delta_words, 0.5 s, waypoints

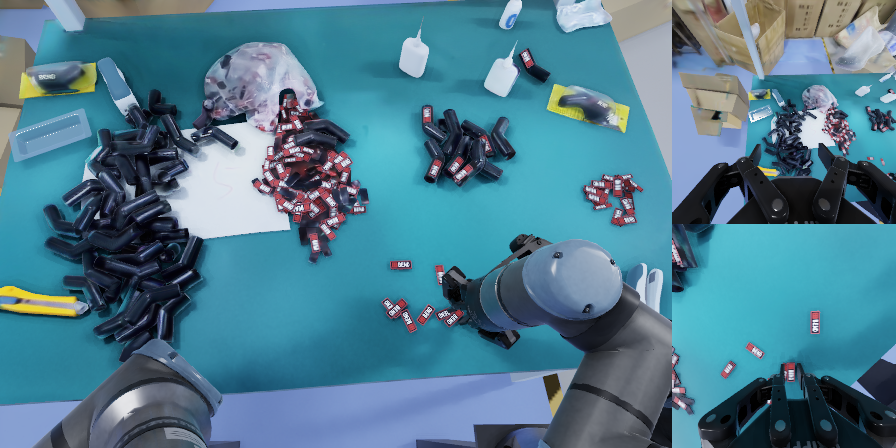R 203 733 164, -10 99 11, 65 15 -74, 23. L -371 339 297, 2 88 47, 100 -3 3, 88. Camera 752, 1 92 39, 100 -1 0

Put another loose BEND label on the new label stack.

R down 2 cw 1 close 10
